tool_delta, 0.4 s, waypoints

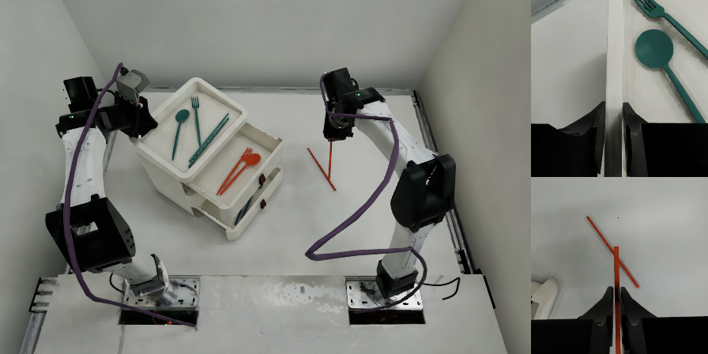R 211 779 592, 7 87 49, 99 0 -15, 4. L -293 698 575, 49 51 70, 83 -2 -56, 16. Camera 964, 2 87 50, 100 -2 0

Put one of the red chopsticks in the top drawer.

R498508476495502505496 L500500500500500500484
